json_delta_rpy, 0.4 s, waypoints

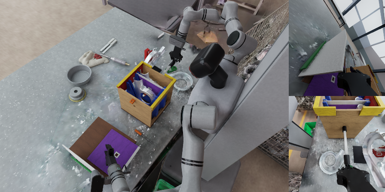R 315 -266 142, 1 26 -97, 100 -4 0, 5. L 286 440 176, 74 -44 -52, 19 -60 77, 31. Camera -27 595 1090, 31 -46 -83, -83 -56 0

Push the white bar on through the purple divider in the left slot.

{"left": {"position": {"x": -115.1, "y": 2.2, "z": -28.8}, "rotation": {"roll": -18.7, "pitch": -8.1, "yaw": 20.5}, "grip": 0.47}}
